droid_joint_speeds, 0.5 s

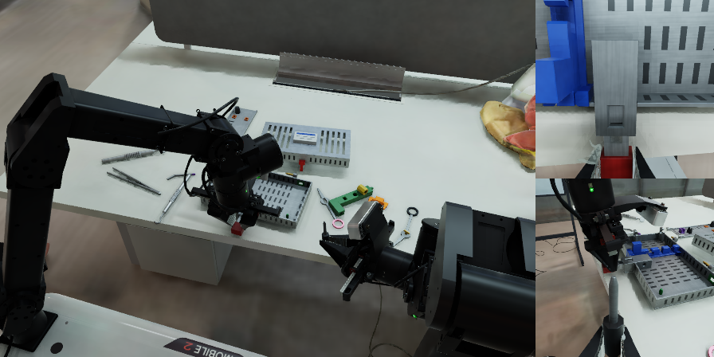R joints -2 86 17 37 -70 -30, 258 -145 85, 30 93 -20, 95 -31 -2, 11. L joints -47 114 84 -52 -9 -42, 297 36 26, 18 0 -98, -4 -100 0, 22. Camera -213 -181 690, 68 21 -70, 30 -95 0

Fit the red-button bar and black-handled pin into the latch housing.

[0.00, 0.00, 0.00, 0.00, 0.00, 0.00, 1.00, 0.00, -0.01, 0.01, -0.01, 0.00, 0.00, 0.60]
